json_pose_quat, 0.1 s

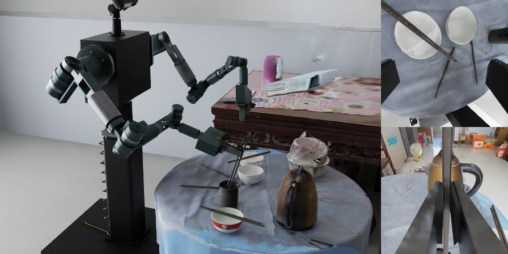R 584 -144 253, 96 -1 -29, -1 -100 1, 6. L 506 281 239, 17 -45 -88, -5 -89 45, 80. Camera 943 -1677 929, -32 88 -34, 94 34 0
{"right": {"position": [0.584, -0.144, 0.253], "rotation": [0.005, 0.802, -0.001, 0.597], "gripper": 0.006}, "left": {"position": [0.506, 0.281, 0.239], "rotation": [0.233, 0.969, -0.005, 0.087], "gripper": 0.080}}

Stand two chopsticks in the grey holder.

{"right": {"position": [0.584, -0.145, 0.240], "rotation": [0.004, 0.803, -0.001, 0.596], "gripper": 0.000}}
